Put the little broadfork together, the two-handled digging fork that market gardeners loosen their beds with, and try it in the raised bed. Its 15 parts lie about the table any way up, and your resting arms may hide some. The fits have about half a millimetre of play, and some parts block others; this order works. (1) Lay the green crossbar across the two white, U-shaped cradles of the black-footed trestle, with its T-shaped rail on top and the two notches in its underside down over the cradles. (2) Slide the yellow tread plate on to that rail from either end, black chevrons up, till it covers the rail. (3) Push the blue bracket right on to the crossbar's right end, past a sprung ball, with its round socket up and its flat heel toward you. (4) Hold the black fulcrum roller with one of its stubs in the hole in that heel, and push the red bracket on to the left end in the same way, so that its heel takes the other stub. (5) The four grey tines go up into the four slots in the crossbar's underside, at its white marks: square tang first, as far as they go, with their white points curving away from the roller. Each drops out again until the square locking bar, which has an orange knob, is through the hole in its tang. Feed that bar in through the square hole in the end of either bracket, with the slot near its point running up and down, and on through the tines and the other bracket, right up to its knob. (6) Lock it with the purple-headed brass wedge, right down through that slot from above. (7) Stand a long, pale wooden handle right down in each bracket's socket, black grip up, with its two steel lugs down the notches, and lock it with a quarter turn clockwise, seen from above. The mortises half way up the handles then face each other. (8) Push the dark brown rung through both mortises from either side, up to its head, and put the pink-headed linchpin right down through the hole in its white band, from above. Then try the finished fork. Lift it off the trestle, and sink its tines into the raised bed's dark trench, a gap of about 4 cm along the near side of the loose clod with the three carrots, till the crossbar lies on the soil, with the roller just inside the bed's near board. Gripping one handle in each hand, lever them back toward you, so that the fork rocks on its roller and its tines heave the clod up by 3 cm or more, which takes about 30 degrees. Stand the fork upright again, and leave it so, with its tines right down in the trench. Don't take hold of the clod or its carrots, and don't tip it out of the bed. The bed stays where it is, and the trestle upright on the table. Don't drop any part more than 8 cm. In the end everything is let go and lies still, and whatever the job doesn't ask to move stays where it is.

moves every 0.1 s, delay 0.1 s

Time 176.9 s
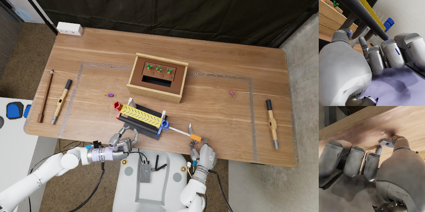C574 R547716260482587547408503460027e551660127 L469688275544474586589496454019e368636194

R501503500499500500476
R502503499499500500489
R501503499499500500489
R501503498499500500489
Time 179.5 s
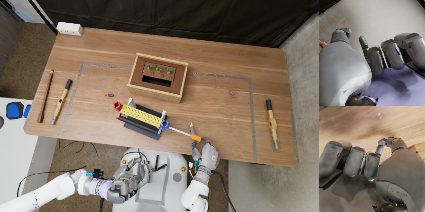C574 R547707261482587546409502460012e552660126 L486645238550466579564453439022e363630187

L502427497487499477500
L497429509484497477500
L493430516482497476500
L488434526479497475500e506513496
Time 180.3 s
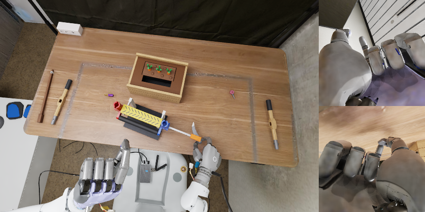C574 R550702261490585551409514460012e552659125 L479596257525495597514401492022e367637187

R526450503516502480490 L489461543468507468500
R528443510518503482490 L494468539469511468500
R524442515519502484490e500501502 L498472535470514468500
R498448525519497491490e496507510 L502481534470516469500e536520524
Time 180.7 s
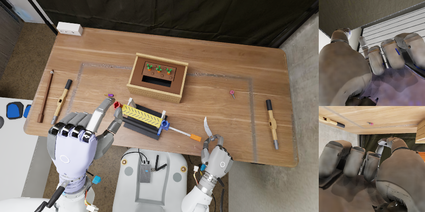C574 R559679263513570571417547470012e554658123 L475586276541529586474413542023e378646197

R476455532518493498490 L503485533471516469500e544526516
R456464534515490504490 L500500535469515470500
R446470532512489506490 L498514538467515472500
R440474528510489506490 L497532537465514473500
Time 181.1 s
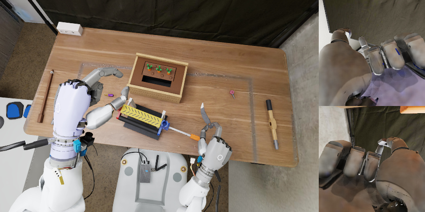C574 R548663275507551586421555474012e551661130 L480587289574540554463458583023e394655203

R439473526509489505490 L497544534464513474500
R437472523510490503490 L500558526463514475500
R437471521511490501490 L501564519463514475500
R438471517511492499490 L501568508464513475500
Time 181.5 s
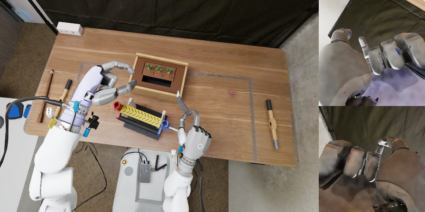C574 R524652285492539592422555470012e545666141 L482607300595528515480517596023e412662200

R442469514512495497490e473507528 L501567500466512476500
R452473510512497496490e474505524 L501556495472510480500
R463479507510499495490 L499545493477507483500
R480489504505500496490 L499523496488503490500
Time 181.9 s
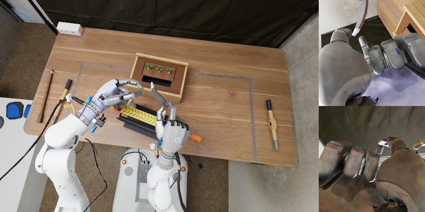C574 R504641290488524596426563475012e537669151 L484631299600499491508559580023e421666193

R492495502 L498509500496500497500
hold
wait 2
L509498500
L515497500
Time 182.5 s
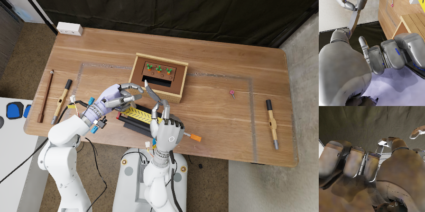C574 R501639291489522597428565477012e535669154 L484635298599493490512564576023e424666191

L517497498499501499500
L513497499
L511498500
L510498500
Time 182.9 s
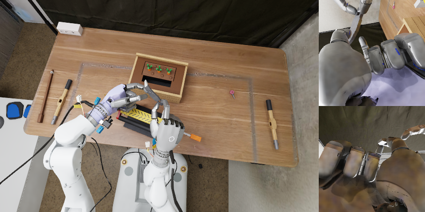C574 R501639291489522597428565477012e535669154 L489635298599493489513565575023e426666192

L509499500
L509499500
L507499500
L506499500499500500492
